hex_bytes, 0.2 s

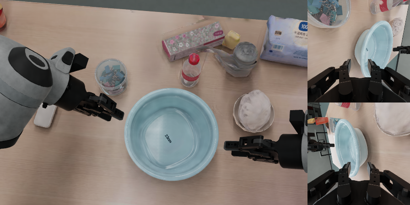R 195 781 139, -81 57 14, 55 82 -16, 40. L -105 781 224, 67 72 -19, 70 -70 -13, 40. Camera 883, 0 95 31, 100 0 0

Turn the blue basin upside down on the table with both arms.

8008008008008008008827BD80681D70A7CC857867
